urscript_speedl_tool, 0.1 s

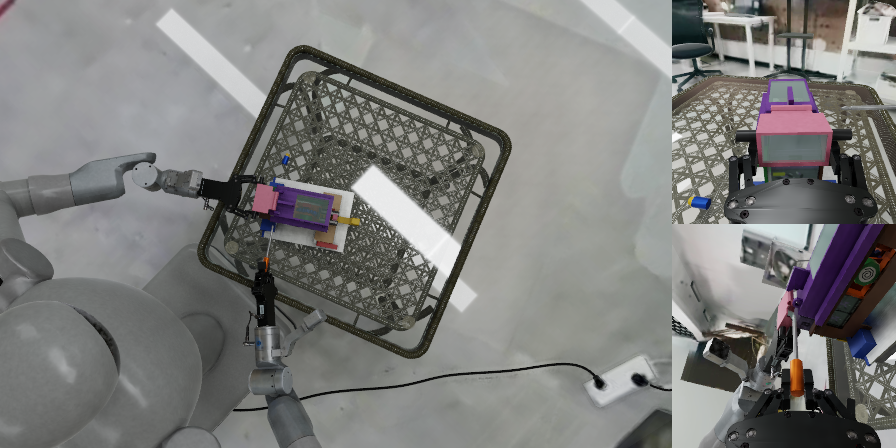R -167 1344 35, -8 9 99, 31 95 -6, 12. L -189 1359 198, 98 4 -19, -19 1 -98, 64. Camera 1491, 0 99 10, 100 0 0

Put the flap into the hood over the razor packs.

speedl(in_tool([0.000, 0.000, 0.000, 0.00, 0.00, 0.00]), a=5) # right
rq_move(255) # right
speedl(in_tool([-0.012, 0.002, 0.017, 0.00, 0.00, 0.00]), a=5) # left
rq_move(173) # left
